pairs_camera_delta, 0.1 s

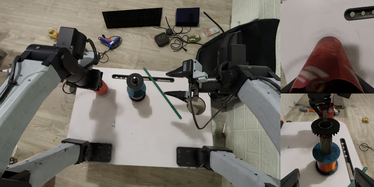R 96 -32 463, -93 -2 37, 13 -95 27, 63. L -182 -40 540, 4 13 99, 99 15 -6, 58. Camera 871, -2 -27 -96

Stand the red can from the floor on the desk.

R: position x=+0 y=+0 z=+0 grip=+1 | L: position x=+4 y=+9 z=+16 rotation rx=-1.2 ry=-0.1 rz=-0.4 grip=-6
